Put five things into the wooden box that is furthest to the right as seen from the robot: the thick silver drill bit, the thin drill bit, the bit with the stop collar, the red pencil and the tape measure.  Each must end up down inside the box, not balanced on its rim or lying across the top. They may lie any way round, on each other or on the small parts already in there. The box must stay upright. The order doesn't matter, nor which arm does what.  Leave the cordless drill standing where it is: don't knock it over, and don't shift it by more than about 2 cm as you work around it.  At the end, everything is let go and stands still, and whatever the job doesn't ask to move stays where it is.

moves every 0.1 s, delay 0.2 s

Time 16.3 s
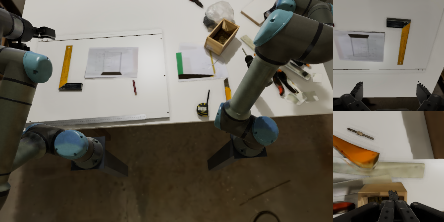C569 R644748461500600500442500582000 L381674395498588548400500496088

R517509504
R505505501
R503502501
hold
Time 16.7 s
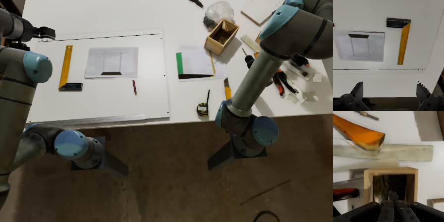C569 R654752464499600500442500582000 L381674395498588548400500496088

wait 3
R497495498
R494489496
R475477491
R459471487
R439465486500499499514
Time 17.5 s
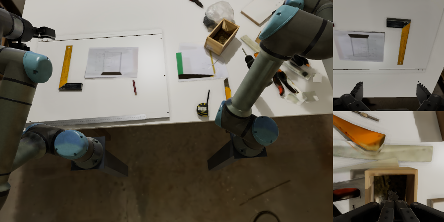C569 R653749464499600500443500582000 L381674395498588548400500496088

R432465487500498499506
R426465489500497499511
R426466490500496500500
R426466491500496500509
